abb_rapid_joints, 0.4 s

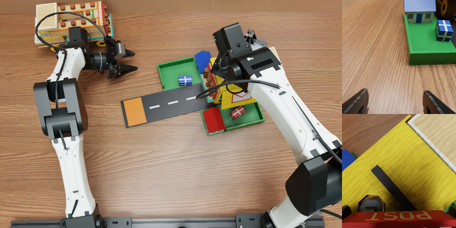R joints 21 104 91 -57 23 46, 410 -164 182, 44 -25 -86, -50 -87 -1, 93. L joints 7 152 118 -46 69 79, 530 155 45, 18 -92 -35, -98 -19 -1, 53. Camera 31 40 899, 34 -1 -94, -2 -100 0
T_ROB_R: MoveAbsJ [21.2,104.2,90.7,-56.7,22.7,46.5], vmax, fine, tool0;
T_ROB_R: g_MoveTo 93.1;
T_ROB_L: MoveAbsJ [7.3,152.3,118.3,-45.7,69.1,79.3], vmax, fine, tool0;
T_ROB_L: g_MoveTo 53.3;

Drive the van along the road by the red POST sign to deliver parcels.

T_ROB_R: MoveAbsJ [21.5,104.0,91.6,-57.4,23.0,46.8], vmax, fine, tool0;
T_ROB_R: g_MoveTo 93.8;
T_ROB_L: g_MoveTo 54.1;
